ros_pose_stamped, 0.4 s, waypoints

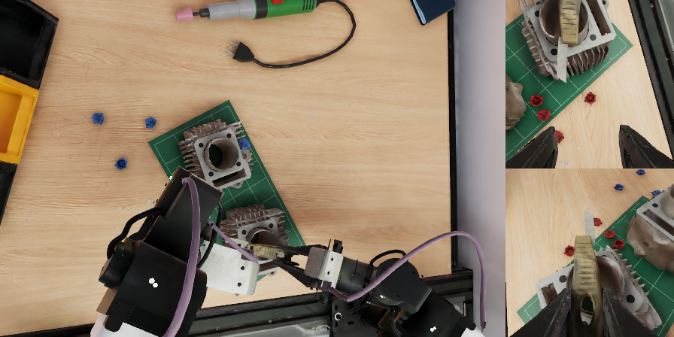R 161 -52 126, 26 79 -56, 95 -33 -2, 23. L 182 92 158, -20 -48 -85, -97 24 8, 43. Camera 306 207 714, 0 -33 -94, -2 -94 33
right_pose: {position: {x: 0.1607, y: -0.0517, z: 0.1256}, orientation: {x: -0.722, y: -0.509, z: -0.376, w: 0.278}}
right_gripper: {position: 0.0227}
left_pose: {position: {x: 0.1815, y: 0.0923, z: 0.1578}, orientation: {x: 0.600, y: -0.753, z: 0.132, w: 0.235}}
left_gripper: {position: 0.0429}

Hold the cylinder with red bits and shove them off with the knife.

right_pose: {position: {x: 0.1689, y: -0.0495, z: 0.1291}, orientation: {x: -0.716, y: -0.497, z: -0.410, w: 0.268}}
right_gripper: {position: 0.0127}
left_pose: {position: {x: 0.1915, y: 0.1425, z: 0.1576}, orientation: {x: 0.679, y: -0.708, z: 0.125, w: 0.149}}
left_gripper: {position: 0.0420}
